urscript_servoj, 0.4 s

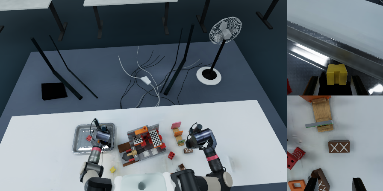R joints -17 -53 -14 -113 -57 104 -74, 293 -386 165, 6 4 -100, 1 -100 -4, 48. L joints -48 29 -9 -63 5 55 46, 536 343 46, 55 25 -80, 41 -91 0, 47. Camera -96 -14 1426, 57 -3 -82, -8 -100 -2
servoj([-0.3024, -0.9166, -0.2501, -1.9801, -0.9934, 1.8152, -1.2907]) # right
rq_move(0) # right
servoj([-0.8300, 0.5108, -0.1558, -1.0970, 0.0897, 0.9556, 0.8109]) # left
rq_move(6) # left

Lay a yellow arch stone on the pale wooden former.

servoj([-0.8852, 0.5009, -0.1645, -0.9581, 0.1047, 0.8655, 0.8403]) # left
rq_move(1) # left
